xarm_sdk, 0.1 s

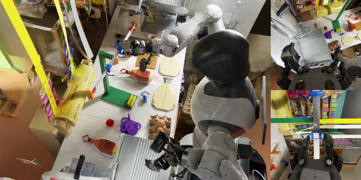R 526 -134 370, 92 38 1, -1 0 100, 45. L 254 348 399, 78 -22 -58, -26 -97 2, 121. Camera 239 700 1335, 14 -53 -84, -97 -26 1
right.set_servo_cartesian([525.6, -133.9, 369.6, 89.7, 0.2, 112.6])
right.set_gripper_position(319)
left.set_servo_cartesian([253.8, 348.4, 398.9, 177.9, -54.3, -13.1])
left.set_gripper_position(850)

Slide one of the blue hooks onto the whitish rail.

right.set_servo_cartesian([525.8, -134.1, 369.9, 89.7, 0.2, 112.4])
right.set_gripper_position(302)
